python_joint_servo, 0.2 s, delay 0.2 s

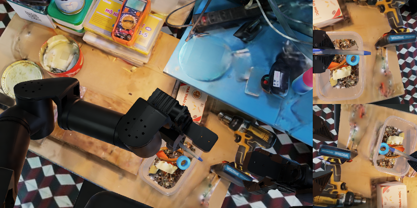R joints 16 -60 7 -142 21 49 83, 288 -245 186, 0 24 -97, 100 0 0, 62. L joints -51 24 -81 -120 -37 74 -92, 296 -23 171, -6 -16 -99, -95 30 1, 10. Camera 159 -6 1108, 23 9 -97, 34 -94 0
right.servo_j([0.273, -1.049, 0.129, -2.480, 0.370, 0.856, 1.440])
right.gripper.move(0.062)
left.servo_j([-0.885, 0.424, -1.421, -2.094, -0.644, 1.289, -1.607])
left.gripper.move(0.010)

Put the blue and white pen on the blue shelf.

left.servo_j([-1.203, 0.366, -1.488, -1.959, -0.476, 1.194, -1.680])
left.gripper.move(0.002)
